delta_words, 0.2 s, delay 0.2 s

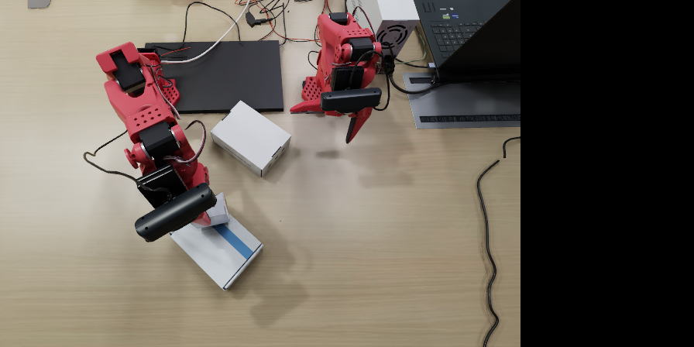R -81 413 88, 16 94 -31, 10 -33 -94, 38. L 154 457 241, 5 88 -47, 100 -6 0, 116. Camera 514, 1 94 34, 100 -1 0

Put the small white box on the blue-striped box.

R left 6 down 12 near 16 tipnear 1 cw 2 tipright 1 close 6
